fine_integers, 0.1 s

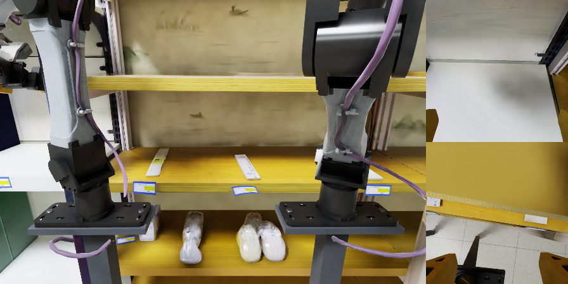R 133 -263 271, 52 -3 -85, 16 -98 13, 61. L 269 508 238, 84 1 -54, 2 -100 0, 93. Camera -413 2 293, 96 0 -29, 0 -100 0
13347,-26326,27132,29276,2852,8181,6103,26888,50781,23804,-27534,-244,-15026,9300

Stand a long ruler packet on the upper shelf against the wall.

12731,-23934,28274,29380,2007,8721,6026,26889,50778,23806,-27534,-243,-15028,9300
